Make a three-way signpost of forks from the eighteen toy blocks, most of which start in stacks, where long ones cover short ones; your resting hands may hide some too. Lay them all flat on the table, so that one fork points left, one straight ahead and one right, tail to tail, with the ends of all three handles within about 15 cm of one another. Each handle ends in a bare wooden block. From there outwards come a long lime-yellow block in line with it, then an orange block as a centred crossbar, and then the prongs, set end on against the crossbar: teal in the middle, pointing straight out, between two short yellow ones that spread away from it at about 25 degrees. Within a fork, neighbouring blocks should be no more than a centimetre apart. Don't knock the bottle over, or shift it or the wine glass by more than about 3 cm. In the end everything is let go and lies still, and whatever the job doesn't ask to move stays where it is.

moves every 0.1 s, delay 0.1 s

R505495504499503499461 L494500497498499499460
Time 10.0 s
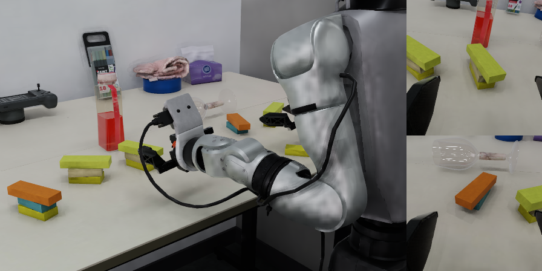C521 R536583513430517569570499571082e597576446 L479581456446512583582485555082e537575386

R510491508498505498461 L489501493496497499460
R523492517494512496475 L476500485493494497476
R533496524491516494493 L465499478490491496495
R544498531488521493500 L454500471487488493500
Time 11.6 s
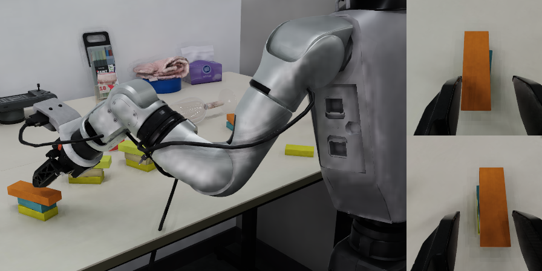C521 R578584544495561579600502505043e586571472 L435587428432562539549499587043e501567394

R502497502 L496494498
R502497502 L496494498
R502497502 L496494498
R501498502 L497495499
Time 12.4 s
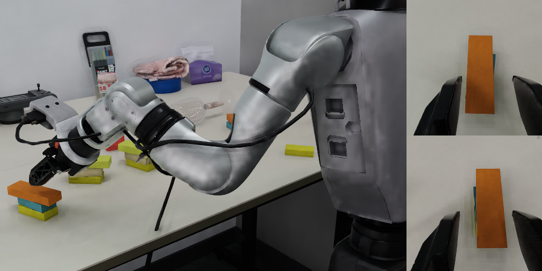C521 R579583544496561579600501504043e586570473 L434586427431562538548498588043e500566394

hold
R501501504 L496501501
R501502508 L493502502
R501507514 L488506504499501501500
R501511517 L485511506
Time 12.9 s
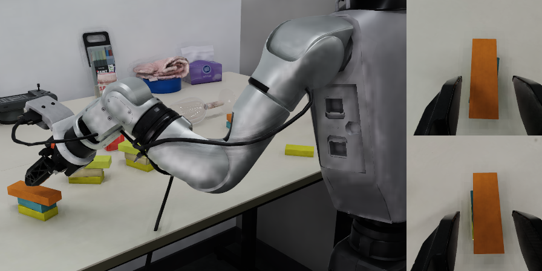C521 R580584547496561579600501504043e587570474 L432586427431561538547499588043e499565395

R501516514 L487516505
R500518510 L491519504500502500500
R499515505 L496515503
R500513501 L499512503
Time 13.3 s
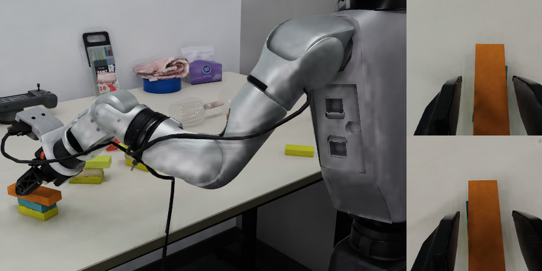C521 R581589551496561579600502503043e588569475 L428592428431561539548499588043e498565395

R499508499500499500460 L501506502500501500460
R498506498499499500460 L502505502500501500460
R499504498499500500472 L503504502500501499473
R499504498499500500472 L503504502500501499473
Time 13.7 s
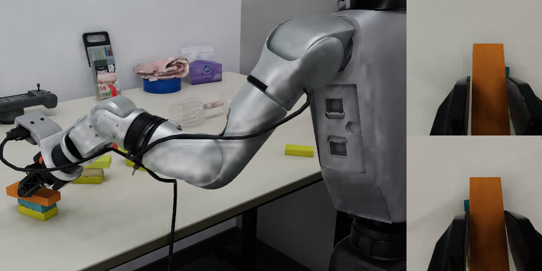C521 R581590551496560580600501504028e588569474 L427592428431560539548499588028e498565395

R499504498499500500472 L503504501499501499473
R498494498 L503494501
R498484498 L503484501
R495480492501496501490 L510480502501502501490
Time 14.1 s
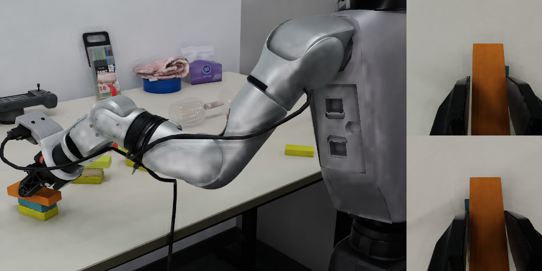C521 R580589551496562578600501504028e588570474 L429592428432563538549500587028e499565395

R494479488505494501490 L514478505503503505490
R485487471509487502490 L531484507505506508490
R475493458511482503490 L546491510507510509490
R467492446510476504490 L560491513507513509490
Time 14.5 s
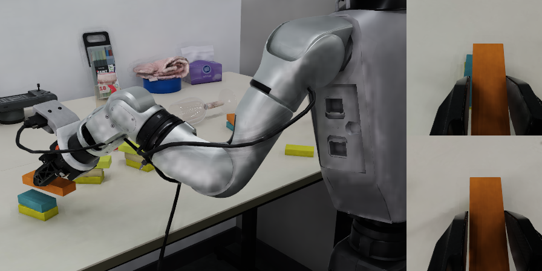C521 R578586541488557581599500515028e592572467 L439589430432558545555499583028e505568391

R462487442510473504490 L565486516507515509490
R461495438504472502490 L569493518503516504490
R460504437498472501490 L570503519499517499490
R466511446494476499490 L561512516496514496490
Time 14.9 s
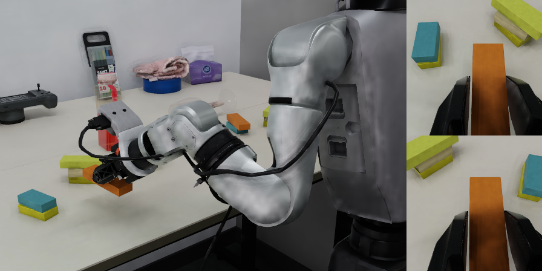C521 R566586519462554575589500545028e599576452 L463588434439554558569499572028e520573384

R472516454493480497490 L552517513494512494490
R481514468494487497490 L535513509495508495490
R488509478496491498490e511495497 L523510505497505497490
R495504489498496499490e509496499 L513506502499502498490
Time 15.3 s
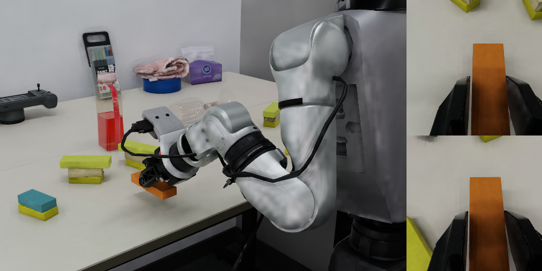C521 R558590507451560563580501561028e603575447 L477593437449560562577499564028e526573381

R497502493 L507503501
R499501497 L503500501e499498497
R501501498 Le499498496
L503501501
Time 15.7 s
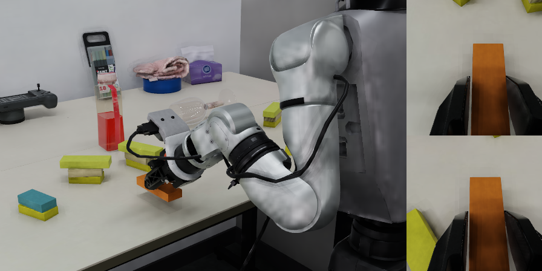C521 R557591506450560562578501562028e605574447 L478593438450560562577499564028e527573380

R501501498 L502501499
L501501499
hold
hold
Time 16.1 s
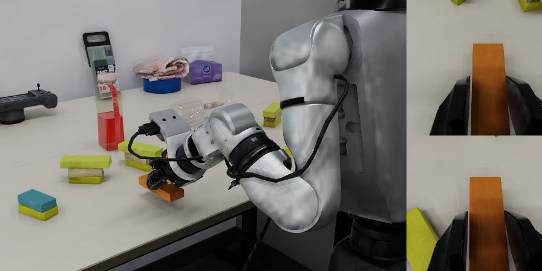C521 R557591505450561562578502562028e605574447 L479593438450561562577499564028e527572380

hold
hold
R500502501 L499502500
R500505501 L498504500
